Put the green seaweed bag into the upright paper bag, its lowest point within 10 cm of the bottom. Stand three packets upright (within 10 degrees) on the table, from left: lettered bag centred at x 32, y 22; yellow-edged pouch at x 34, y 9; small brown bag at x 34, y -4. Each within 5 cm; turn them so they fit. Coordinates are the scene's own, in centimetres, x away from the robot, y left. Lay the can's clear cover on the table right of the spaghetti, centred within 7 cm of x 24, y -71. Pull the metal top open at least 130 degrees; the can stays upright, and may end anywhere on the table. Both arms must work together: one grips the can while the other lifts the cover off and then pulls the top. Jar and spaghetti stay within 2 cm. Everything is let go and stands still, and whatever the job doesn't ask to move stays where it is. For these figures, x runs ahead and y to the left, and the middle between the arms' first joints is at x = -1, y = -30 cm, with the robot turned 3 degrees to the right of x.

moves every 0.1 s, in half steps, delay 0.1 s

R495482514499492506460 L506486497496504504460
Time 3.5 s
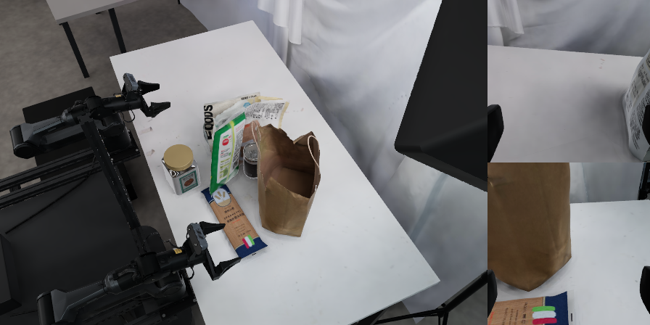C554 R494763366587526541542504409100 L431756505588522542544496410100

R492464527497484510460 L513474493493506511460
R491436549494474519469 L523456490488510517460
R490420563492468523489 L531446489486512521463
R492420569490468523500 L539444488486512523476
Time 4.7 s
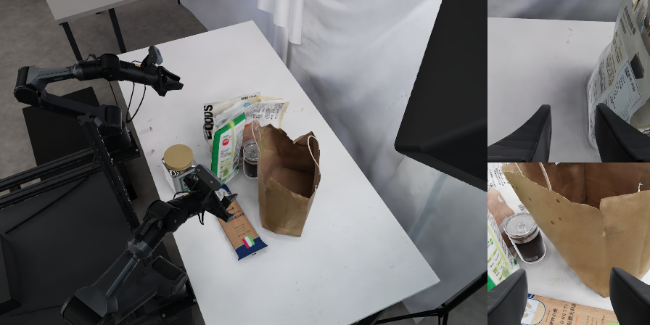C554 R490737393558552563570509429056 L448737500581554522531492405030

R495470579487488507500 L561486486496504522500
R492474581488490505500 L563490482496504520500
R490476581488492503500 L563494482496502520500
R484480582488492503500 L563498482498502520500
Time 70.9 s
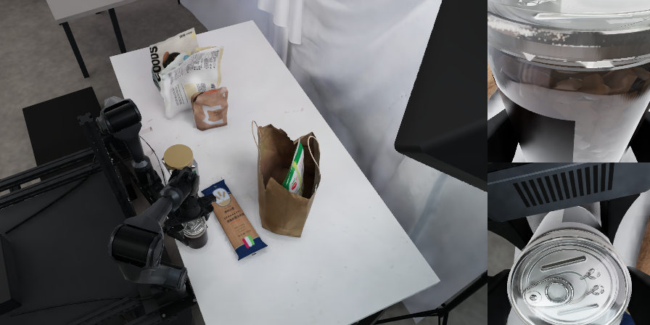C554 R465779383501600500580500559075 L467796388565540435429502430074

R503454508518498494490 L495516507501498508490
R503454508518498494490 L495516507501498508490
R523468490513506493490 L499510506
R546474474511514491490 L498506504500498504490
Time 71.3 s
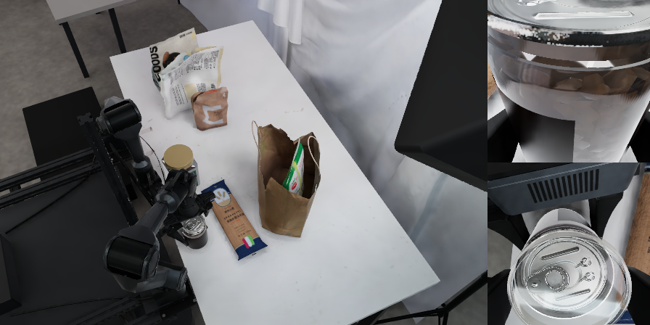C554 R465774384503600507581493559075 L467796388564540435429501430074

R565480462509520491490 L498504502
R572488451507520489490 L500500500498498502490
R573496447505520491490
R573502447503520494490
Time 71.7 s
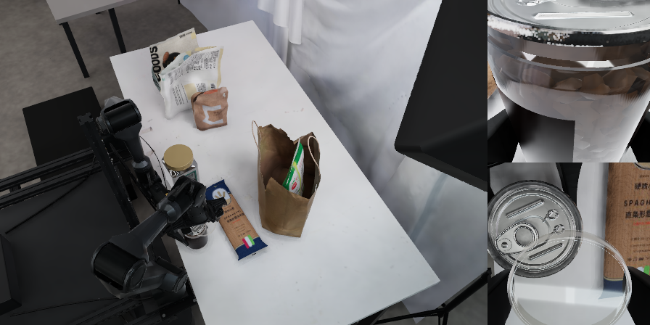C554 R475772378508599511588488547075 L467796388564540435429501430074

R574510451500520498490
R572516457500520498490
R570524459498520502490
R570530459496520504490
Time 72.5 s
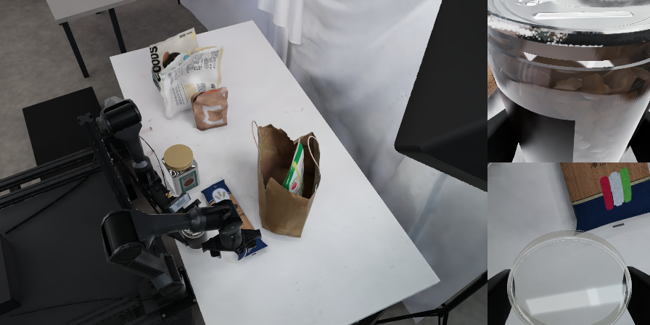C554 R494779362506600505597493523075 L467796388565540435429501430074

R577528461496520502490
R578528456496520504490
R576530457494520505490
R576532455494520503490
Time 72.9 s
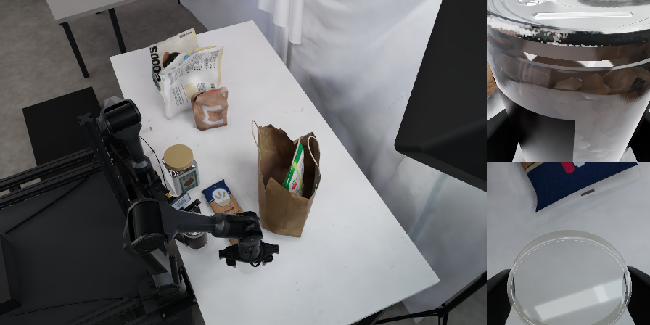C554 R506785354502600503600498508075 L467796388565540435429500429074

R569542459494514501490
R561550462496510500490
R542538474498506498490
R534538481
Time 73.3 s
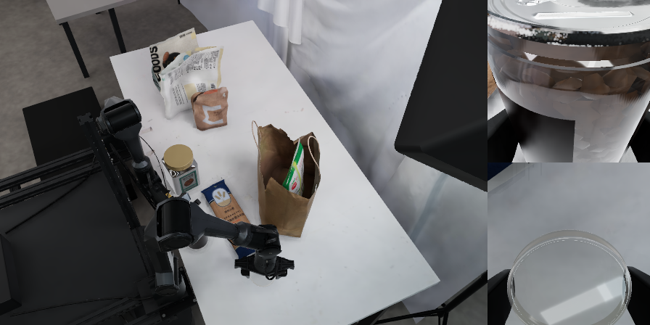C554 R515792348499600500600501498075 L467796388565540435429500429074

R529538485
R527538485
R525532488
R517526490
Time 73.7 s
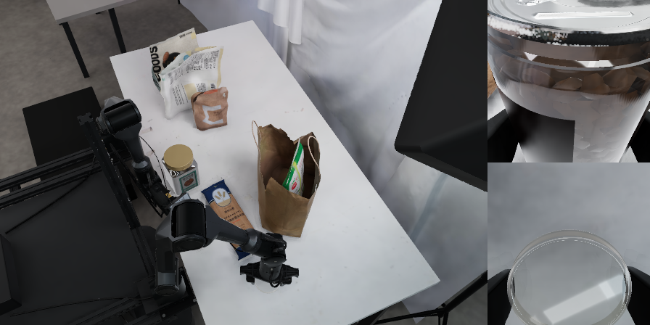C554 R518799346499600500600501496075 L467796388565540435429500429074

R511524493
R510520495
R506520495
R504520496
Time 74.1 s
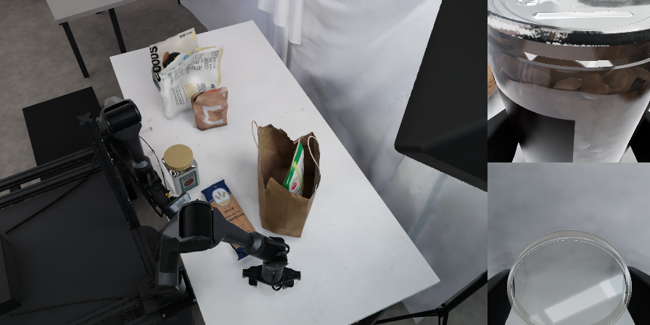C554 R520803346500600500600500496075 L467796388565540435429500429074

R501520494
R501518494
R501512494
R502506496
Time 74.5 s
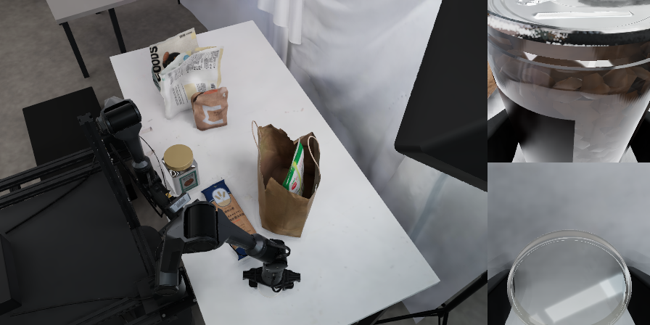C554 R520806346500600500600500496075 L467796388565540435429500429074

R502502496
R502502496
R502502496
R502502496
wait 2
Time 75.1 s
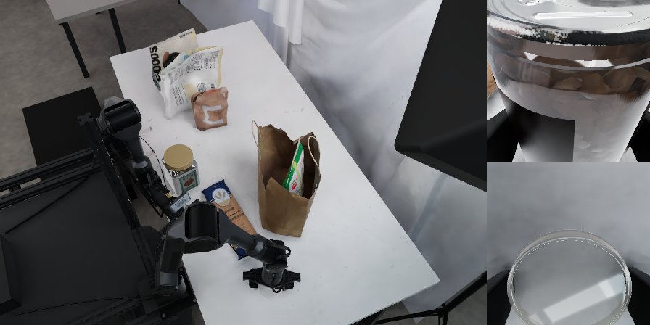C554 R520806345500600500600500498075 L467796388565540435429500429074

R502500498498500500514
R500498498498500500511
R500496500500500500509
R500496502
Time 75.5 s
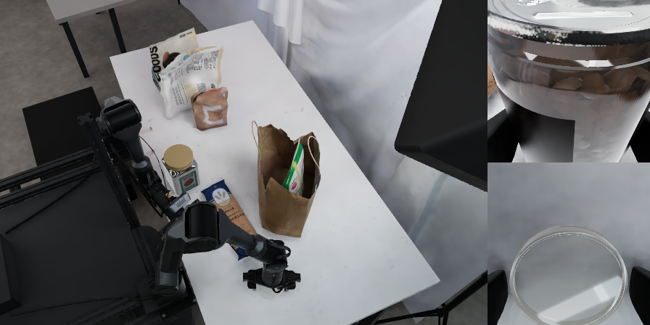C554 R520806345501600499600499499084 L467796388565540435429500429074

R500468502
R500440504
R485420513502510498500
R468410523504516498500
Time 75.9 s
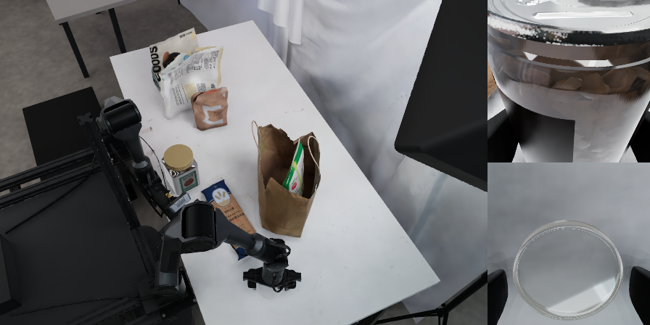C554 R520804345500600499600500499085 L467796388565540435429500429074

R449422535506524495500
R436436542508526497500
R428446545508528497500
R428446547510530497500
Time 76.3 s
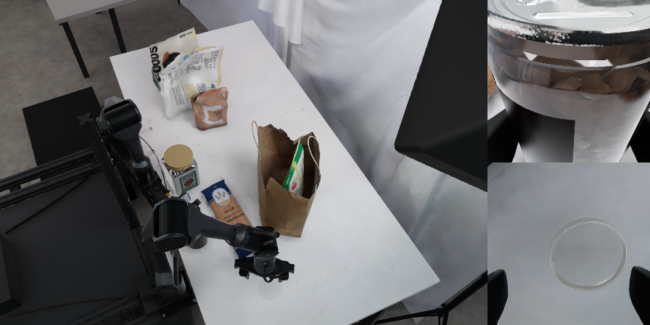C554 R515792348504600500599496490085 L467796388565540435429500429074

R428446547510530497500
R428448547510530497500
R428448547510530497500
R426450545508530497500
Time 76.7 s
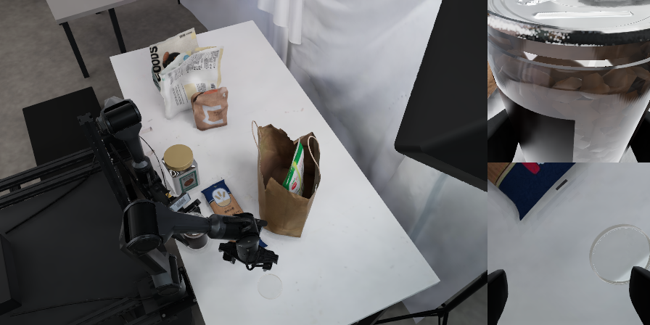C554 R504784354507600502597494476085 L467796388565540435429500429074

R424454545508530499500
R422458544508530499500
R422464544506528501500
R420470544506528501500
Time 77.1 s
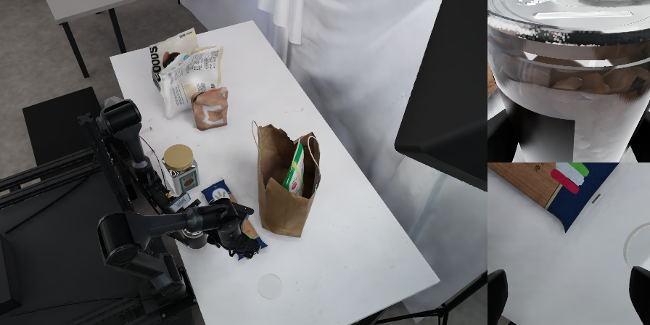C554 R491776363509599505591493460085 L467796388565540435429500429074

R420478542504526504500
R419482540504526504500
R444488523502518504500
R448492521502516504500
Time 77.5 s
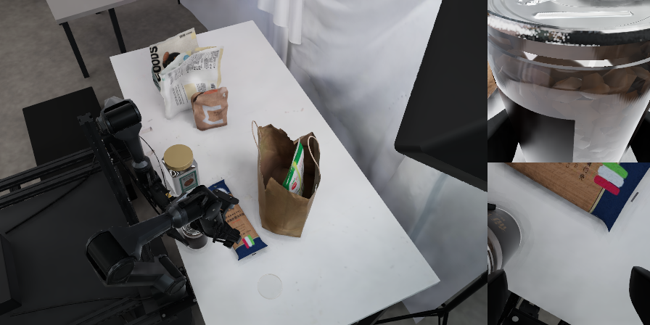C554 R480773370509599506586495450085 L467796388565540435429500429074

R450496521500512504500
R448496523500512504500
R463496514502510502500
R469496511502508502500
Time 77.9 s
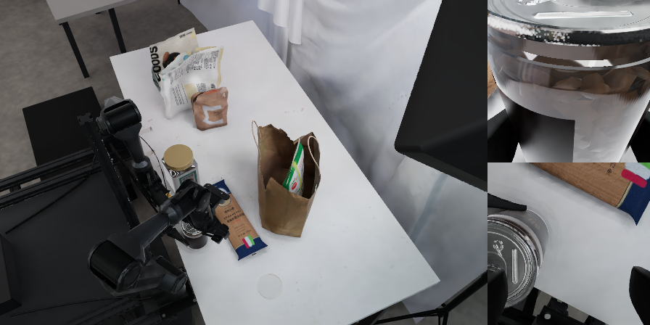C554 R472773375507600505582497443085 L467796388565540435429500429074

R473496509500508502500
R473496511500506502500
R475496508500506502500
R479496508500506502500
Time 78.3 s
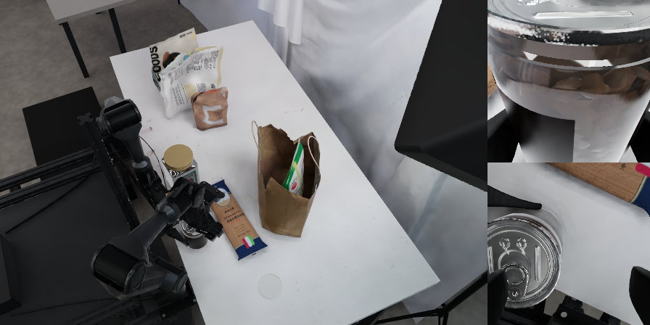C554 R468773377507600505580498441085 L467796388565540435429500429074

R479498508
R481498508500504502500
R480498506500504502500
R486496503
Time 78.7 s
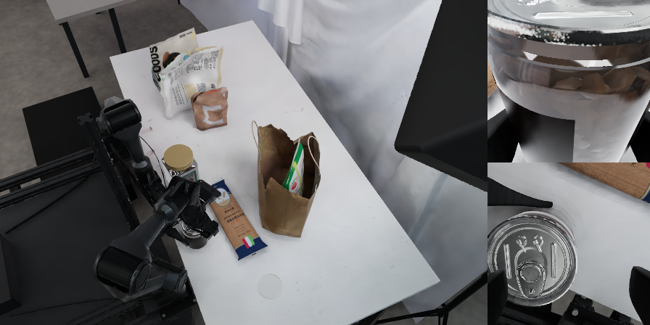C554 R465773379507600506579498439085 L467796388565540435429500429074

R490496501
R494498499
R494498501
R496496500
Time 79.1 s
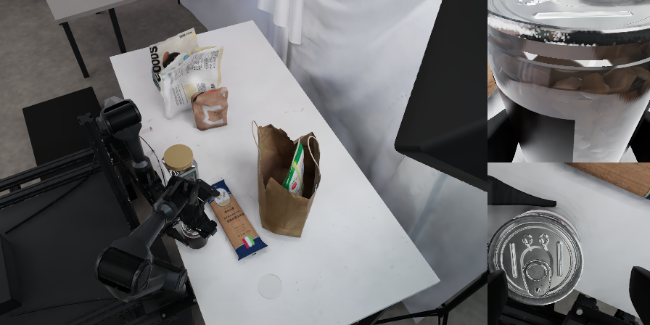C554 R464773379506600506579499438085 L467796388565540435429500429074

R496496498
R496496500
R496498500
hold
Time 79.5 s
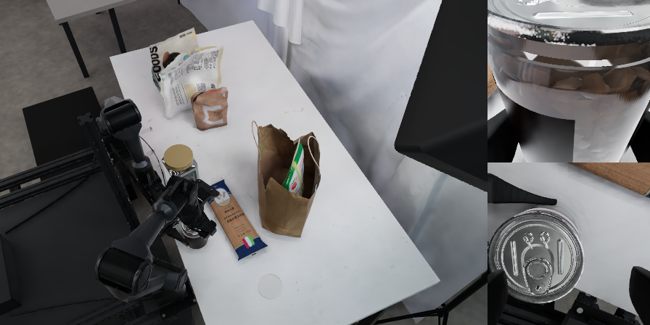C554 R464773379506600505579498438085 L467796388565540435429500429074

hold
hold
R492502505498502502460
R485506509496502504460
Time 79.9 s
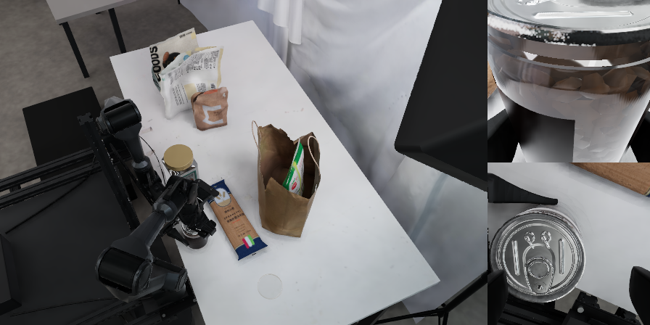C554 R463773379506600505578498438078 L467796388565540435429500429074

R479508512495502507463
R477510512495502507482
R477514510495502507493
R479516510495504507500
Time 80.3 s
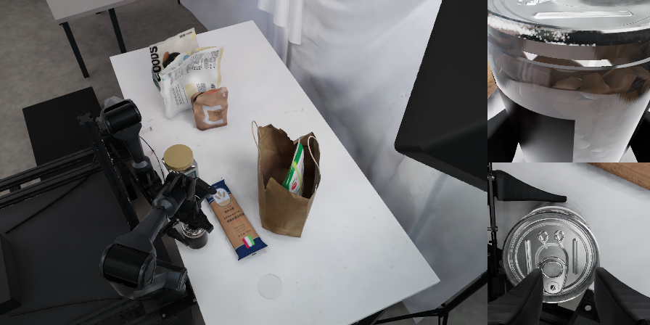C554 R461773381504600502578498438034 L467796388565540435429500429074

R485512507496504504500
R490512505
R494514505498502504500
R496518504
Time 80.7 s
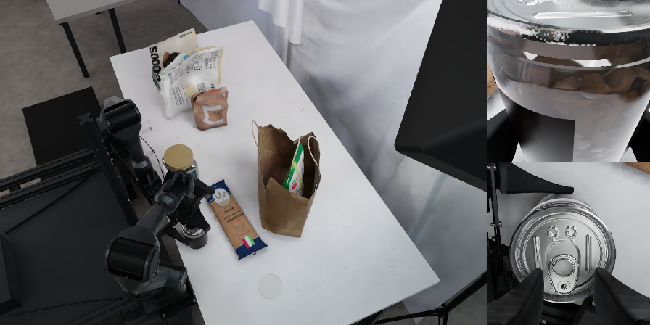C554 R459775381502600499577497437034 L467796388565540435429500429074

R496520502
R496522502
R498522500
R498518500
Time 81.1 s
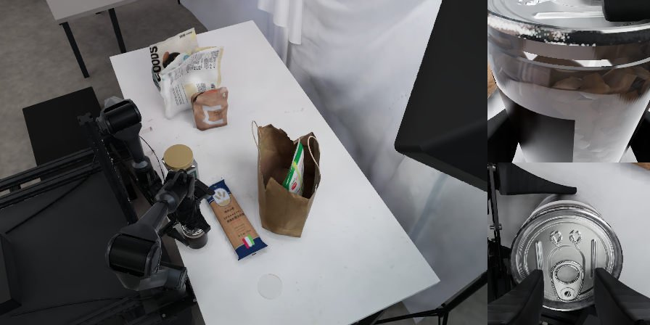C554 R458777382501600498577498437034 L467796388565540435429500429074

R498516500
R498516500
R498516500
R498516500
R498516500
R498516500
R498514500
R498514500
R498516500
R498516500
R498516500
R498516500
R498512500500500502467
R498508500500500502467
R500508496500498500479
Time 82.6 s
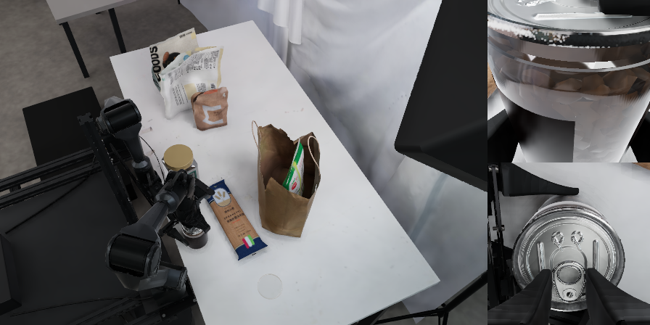C554 R458777382501600499577499436023 L467796388565540435429500429074

R498508498500498502479
R498508498500498502479
R498510496
R500510496
R500510496
R500510496
R500508498
R498508498
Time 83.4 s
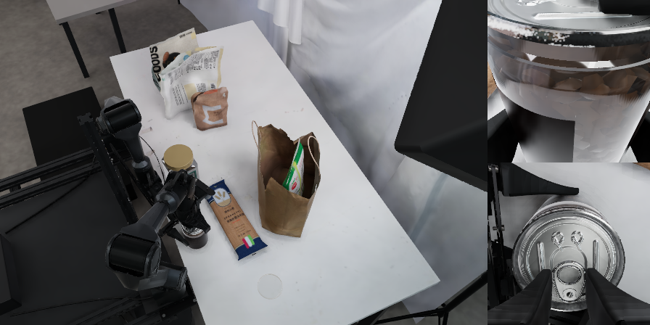C554 R458777382500600499577499436022 L467796388565540435429500429074

R498508498
R500508498
R500508498
R500506498
R500506498
R498508498
R498508498
R500508498
R500498498505498493490 L496510504502502502490
R500490500513500489490 L493520507505502506490
R500480500520500482490 L489528509507502507490
R500468500526500479490 L485538513511502509490
R502460502526500479490 L481548516513502511490
R505454506524500482490 L478556518515502515490
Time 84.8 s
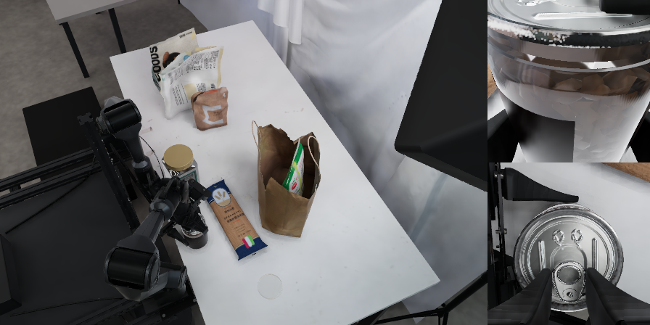C554 R458777382507600507577499436022 L467796388565540435429500429074

R505452508521500484490 L480556518513502515490
R507450509519500486490 L482554520513500515490
R509450511519500488490 L482554520513500515490
R509446511519500488490 L480554518513502515490
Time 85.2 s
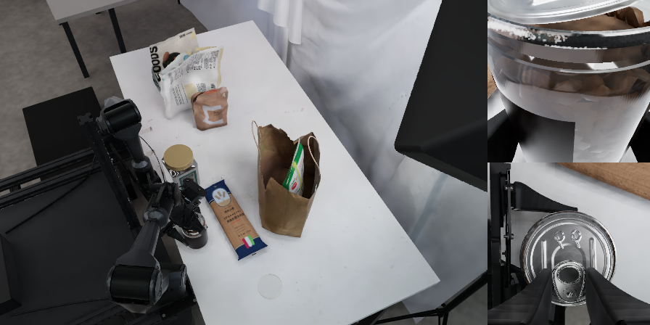C554 R459774383516597516577498436022 L467796388565540435429500429074

R511444513519500486490 L480554520513502515490
R511440515519500486490 L480554518513502515490
R516444519519500488490 L483548516513502513490
R520446522519500488490 L485540513511500511490
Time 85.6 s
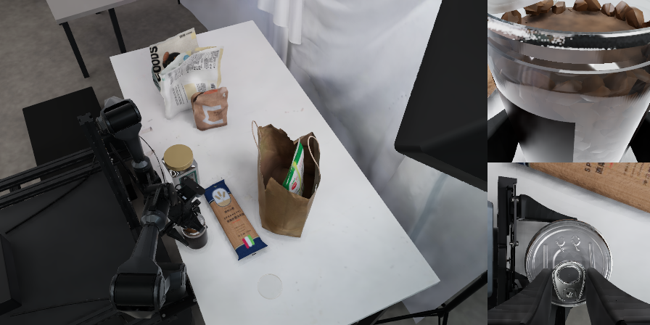C554 R459771384520596521577498436022 L467796388565540435429500430074

R520450522517500490490 L487534513509500509490
R520452524517500490490 L489530511509500507490
R520454522515500491490 L493524511507500505490
R520456524515500491490 L495520509507500505490
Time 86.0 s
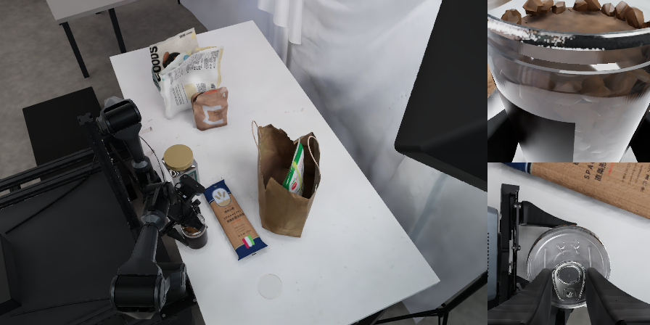C554 R460769385521595522577498436022 L467796388565540435429500429074

R523456526517500490490 L497516506504500504490
R522456524515500491490 L497514506
R520458524515500491490 L494514505
R518458522515502491490 L494514505506502503490
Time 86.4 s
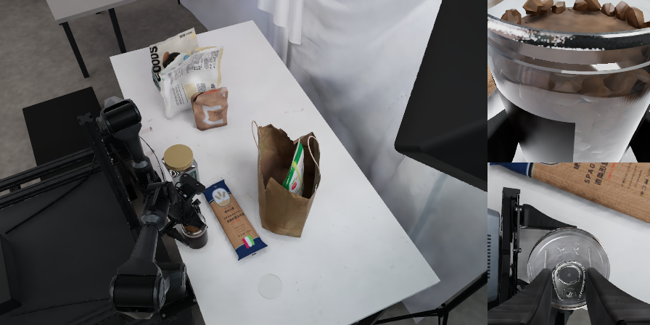C554 R461769385521595523577498436022 L467796388565540435430499429074

R518460522515502491490 L494514505506502501490
R518460522515502491490 L494514505506502501490
R518460522515502491490 L492514505506502503490
R516466519513502493490 L492514505506502503490
R509476511510502495490 L494516505506502503490
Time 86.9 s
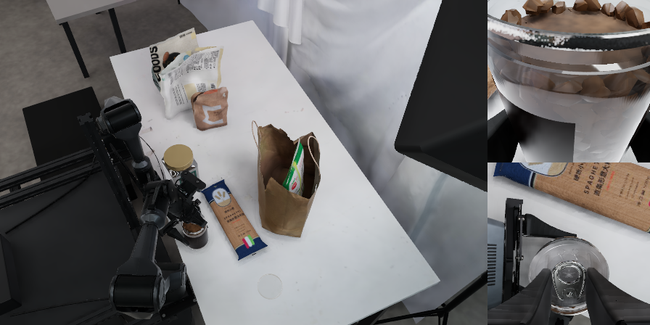C554 R462766387524594526577498437022 L467796388565540436430499429074

R505484506506502497490 L492516505506502503490
R502488504 L492516505504502504490
R502490502 L492516505504502504490
R500492500 L493516507504502504490
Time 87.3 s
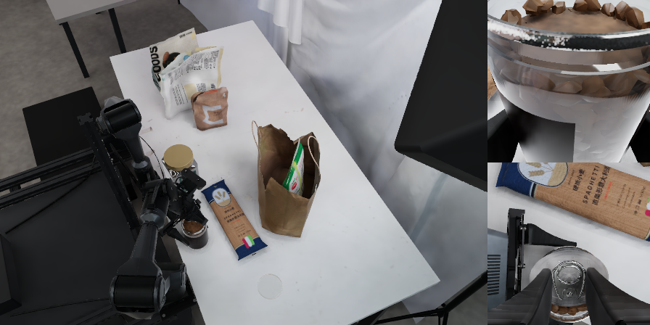C554 R463765388526593527577497436022 L467796388565540435430500429074

R500494500 L493516507506502503490
R500496502 L491518507506502503490
R500496502 L491518507507502505490
L491518507505502506490
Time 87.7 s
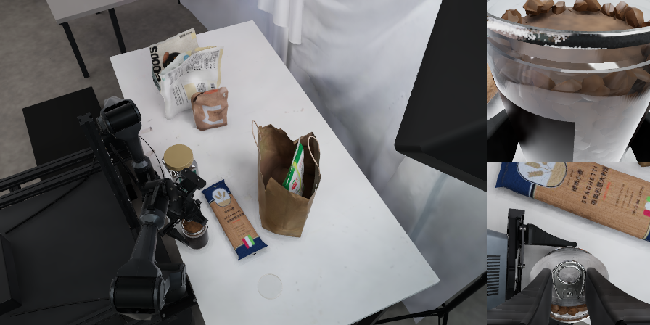C554 R463765388526593527577497436022 L467795388565540435429500429074

L491520507505502506490
L491520507505502506490
L491520507505502506490
R507496513 L485528507509504507490
R516492523 L478536506511506507490
R523490532 L476536504513508507490
R526492538 L474536502513508505490
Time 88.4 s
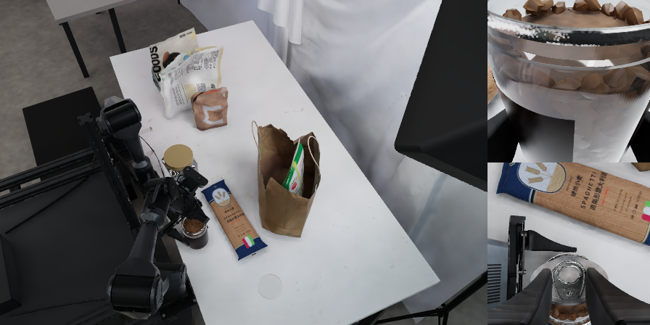C554 R465763389526593528576498436022 L467795388565539435429501429074

R528498542500498502490 L472536501514510505490
R530502545500498502490 L470534497514512505490
R531508547495498507490 L467534495514512505490
R531514549489500511490 L467532495514512503490
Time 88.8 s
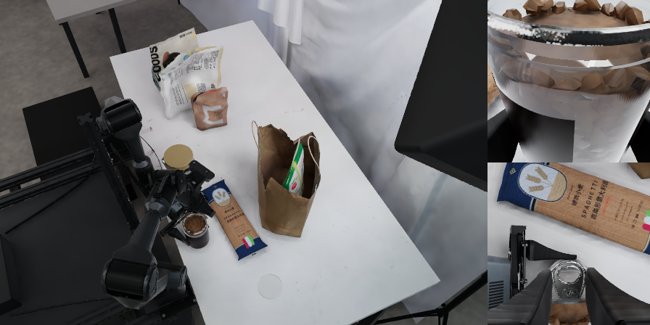C554 R468763393523594525577498436022 L468796388566540436430501429074

R533518549483500516490 L465530493512514503490
R533522547482502518490 L465530489514514503490
R530530545482502518490 L463528489514516501490
R528536544484504518490 L463530489516516500490
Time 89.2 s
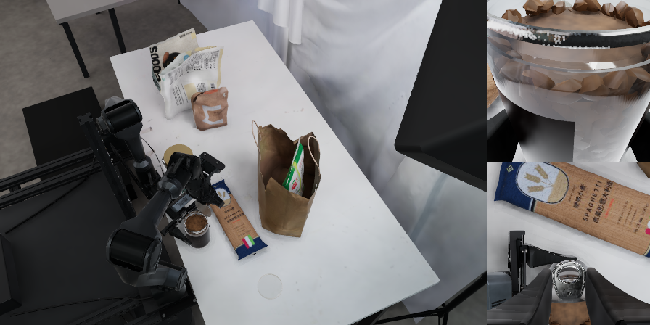C554 R471763398514598514578498438022 L468796389566540437431499427074

R528544542485504515490 L463530489516516500490
R526550538485504515490 L463530487516518500490
R523558536487504513490 L461530488516518499490
R521564532487506513490 L461530488516518499490
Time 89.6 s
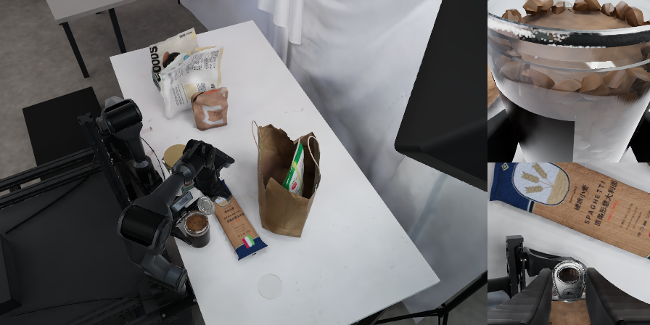C554 R475766402506600504579498438022 L469796389566540437432498427074

R519566528487506513490 L461528488518518498490
R514568523489506513490 L461530488518518498490
R509558515493506511490 L461530488518518498490
R505550512495506507490 L461530488518520498490
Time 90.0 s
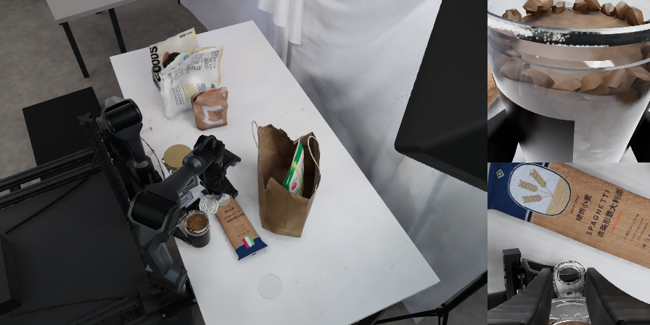C554 R477770405502600499579498439022 L469796389567540437432497426074

R503544508497506506490 L461530488520520496490
R498534502498506504490 L471520491514516497490
R493526495500506504490 L482510496510510497490
R489520491502506504490 L488504499506506497490
R487516487502506502490 L496500502502502498490
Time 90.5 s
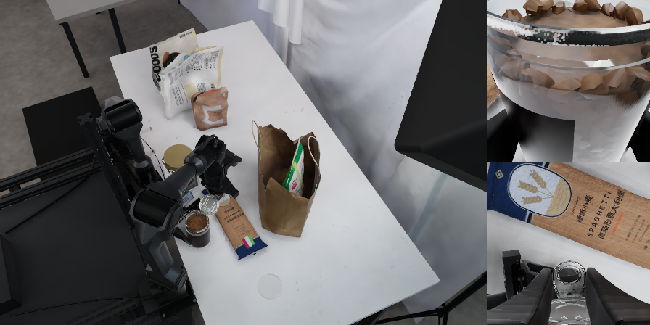C554 R477770405501600499579499439022 L469796389567540437432497426074

R487518489502506502490 L496500502
R487520493500504504490 L494500501
R489522495498504504490 L494500501
R487522495497504506490 L494500501
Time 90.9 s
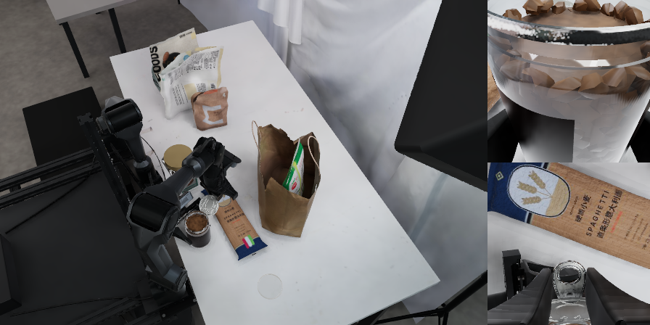C554 R477770405503600501578499438022 L469796389567541437431500427074

R487522493497504506490 L492498499
R487522493497504506490 L494500501
R489520493497504506490 L494500499
R489520493496504504490 L494500499
R489518495496504504490 L494500499
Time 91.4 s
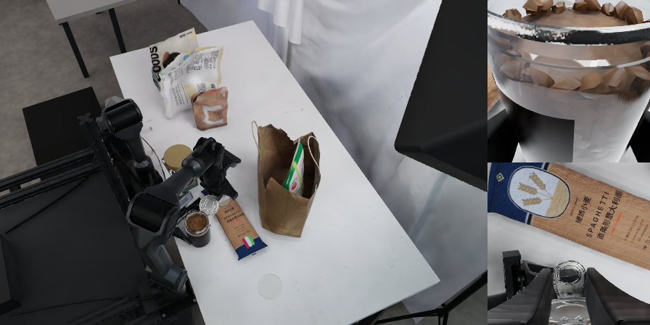C554 R477770405503600502578499438022 L469796390567541437432500427074

R491518493496504504490 L494500499
R491516493494504505490 L494500501
R491516493494502505490 L494500501
R491514491494502505490 L494500499
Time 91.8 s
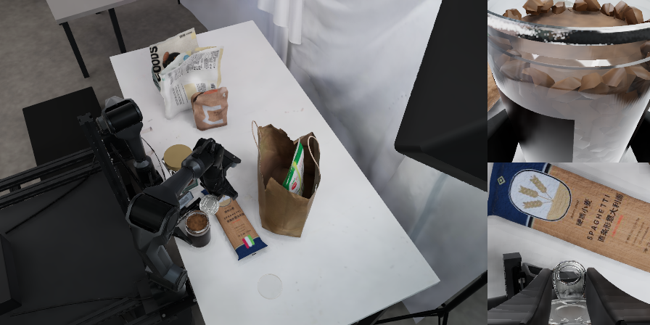C554 R477770405504600504578500438022 L469796390567540437432499427074

R491514491492502505490 L492500499
R491514491492502505490 L492500499
R491512491492502505490 L492500499
R491512491492502505490 L492500499
R491512491492502505490 L494500499
R491512491494502505490 L492500499
R491512491494502505490 L492500499
R491510491494502505490 L494500499
R491510491494502505490 L494500499
R491510491494502505490 L494500499
R491510491494502505490 L494500499
R491510491494502505490 L494500499
R491510491494500505490 L494500499
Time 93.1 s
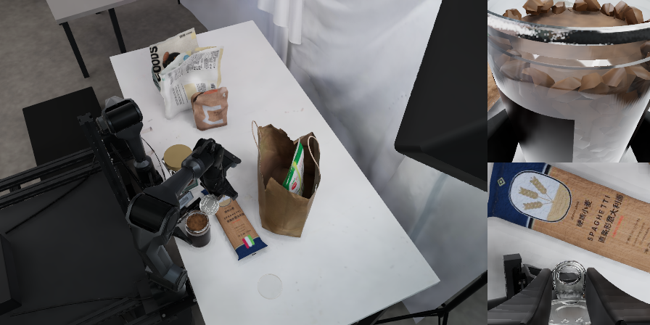C554 R477770406504600504578500437022 L469796390567540437432498427074

R493510491494500505490 L494500499
R493510491494500505490 L494500499
R496504496496500502523 L496494498
R498496500498500502523 L500488500500500502490
R498480502506498497518 L498488500
R502458504513492493500 L500490498
R504456504513488491500 L500490498
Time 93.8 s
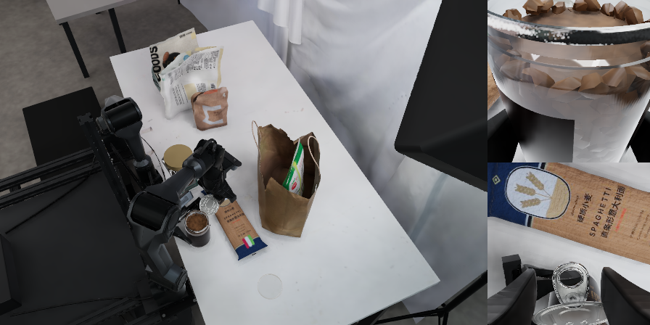C554 R476772405502600503574500433044 L468796390566542437432499427074

R504454504515488491500 L502490498
R504456504513488491500 L502490498
R504456504513488491500 L502490498
R504456504513488491500 L502490498
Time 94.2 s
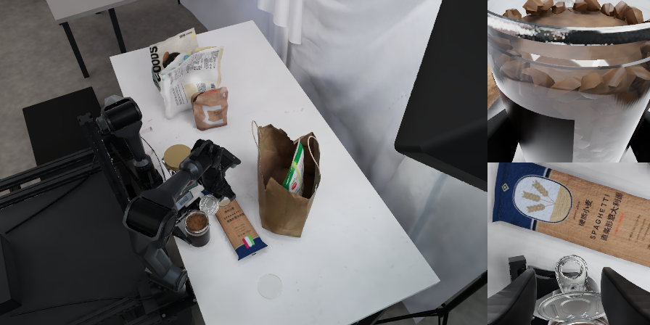C554 R477768406504600508574502433044 L468796390566542437432498427074

R504456504513488491500 L502492498
R504458502511488491500 L502492498
R502458502511488491500 L502492498
R502464502509488493500 L502492498
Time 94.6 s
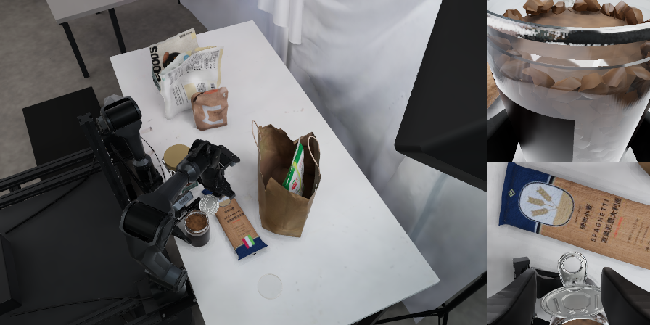C554 R477766406506599512574503433044 L468796390566542438432498427074

R502468502507486493500 L502492498
R502474502505486493500 L502492498
R504474502505488493500 L502494498
R504474502505488493500 L502494498
R504474502505488493500 L502494498
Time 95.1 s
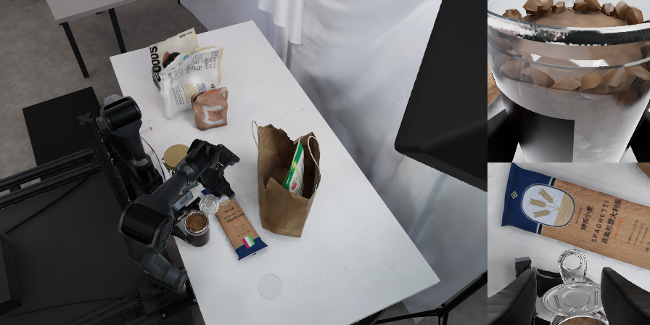C554 R477765406507599513574504433044 L468796390565543438432498427074

R504478502503488494500 L502494498
R502484500502492496500 L502496498
R500492498 L502496498
hold
